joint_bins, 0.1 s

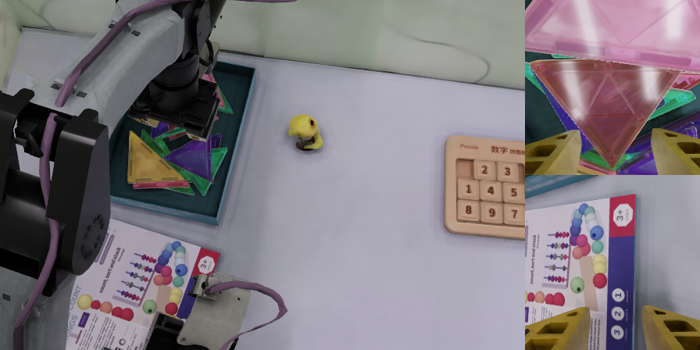R joints 79 95 54 -27 29 87, 145 93 59, 53 21 -82, -14 -93 -33, 34. L joints -12 131 104 -69 -5 -3, 410 155 29, -6 10 -99, -17 -98 -9, 46. Camera 56 -2 817, 35 4 -94, 11 -99 0

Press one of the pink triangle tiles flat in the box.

128 128 128 128 128 128 93 128 128 127 128 128 128 125
